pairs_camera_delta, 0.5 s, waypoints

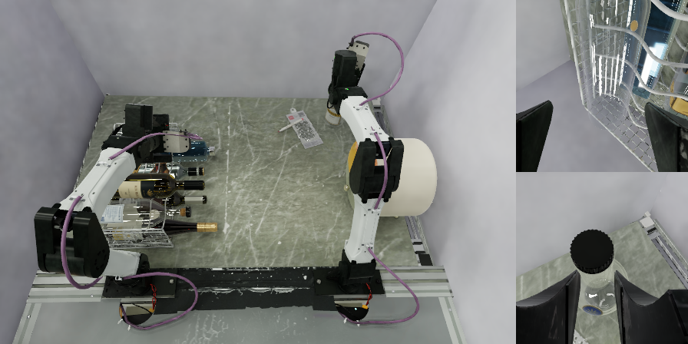R 301 -312 1030, 41 -55 73, 90 38 -22, 30. L -339 -110 925, -5 -24 97, 0 97 24, 87. Camera 931, 4 -52 -85

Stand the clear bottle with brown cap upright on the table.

R: position x=-3 y=+20 z=+28 rotation rx=-4.2 ry=+0.0 rz=+0.5 grip=-30 | L: position x=-1 y=+12 z=+6 rotation rx=-2.0 ry=-0.1 rz=-0.2
